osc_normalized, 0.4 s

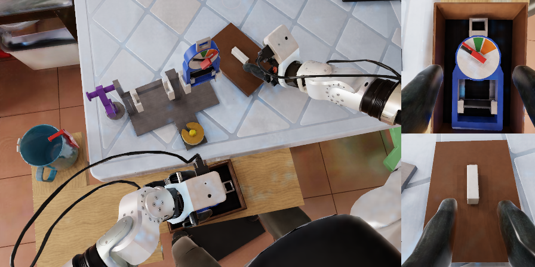R 347 -233 53, 78 17 -60, 18 -98 -5, 35. L 170 21 72, -14 -51 -85, -97 26 0, 63. Camera 141 43 680, 21 -13 -97, -54 -84 0

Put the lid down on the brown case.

[0.033, 0.011, -0.012, -0.004, -0.011, 0.009, 0.19, 0.000, 0.000, 0.000, 0.000, 0.000, 0.000, -0.54]
